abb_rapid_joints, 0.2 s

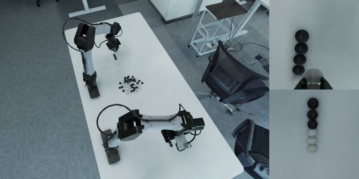R joints -14 113 96 -74 0 75, 359 -322 122, -1 0 -100, -100 0 1, 93. L joints 41 104 72 -52 0 -56, 266 462 72, 9 8 -99, 99 11 10, 15. Camera 88 -423 994, 18 46 -87, 93 -37 0
T_ROB_R: MoveAbsJ [-14.5,112.7,96.4,-74.3,0.3,75.3], vmax, fine, tool0;
T_ROB_R: g_MoveTo 93.5;
T_ROB_L: MoveAbsJ [41.0,103.7,72.5,-51.6,0.0,-56.2], vmax, fine, tool0;
T_ROB_L: g_MoveTo 14.7;

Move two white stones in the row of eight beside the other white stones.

T_ROB_R: g_MoveTo 94.0;
T_ROB_L: MoveAbsJ [36.5,98.6,64.3,-47.3,0.1,-56.7], vmax, fine, tool0;
T_ROB_L: g_MoveTo 12.0;
